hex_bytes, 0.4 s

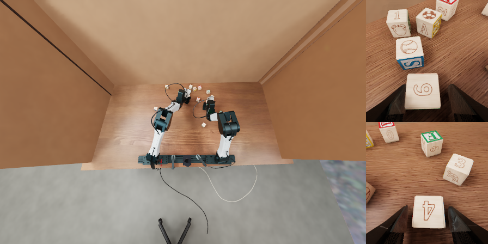R 246 889 492, 7 56 82, 100 0 -9, 50. L 59 890 563, 48 59 65, 82 -2 -58, 50. Camera 906, 1 95 32, 100 -1 0

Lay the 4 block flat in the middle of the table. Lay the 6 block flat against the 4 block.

8057FC7FA8017F27F09128078128037FA80081E914
